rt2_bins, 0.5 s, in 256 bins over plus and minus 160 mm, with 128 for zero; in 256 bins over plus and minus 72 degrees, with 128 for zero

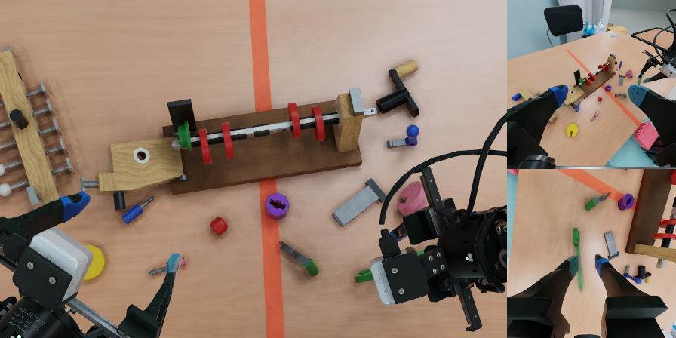R 203 -143 63, 17 44 -88, 91 26 31, 21. L 203 128 218, 75 -57 -34, -60 -80 3, 92. Camera 40 25 918, 30 -2 -95, -6 -100 0

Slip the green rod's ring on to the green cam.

0 121 121 126 126 131 128 197 128 128 128 128 128 128 0
